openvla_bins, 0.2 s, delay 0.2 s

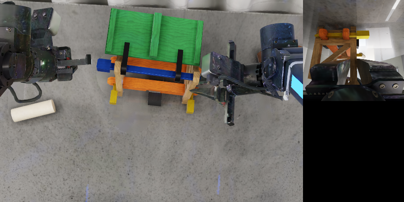R 92 -28 804, -84 10 54, -11 93 -35, 14. L -154 -68 758, 37 -7 92, -93 2 38, 0. Camera 834, 0 -35 -94

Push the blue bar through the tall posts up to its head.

125 126 125 127 131 128 0 128 128 128 128 128 128 0
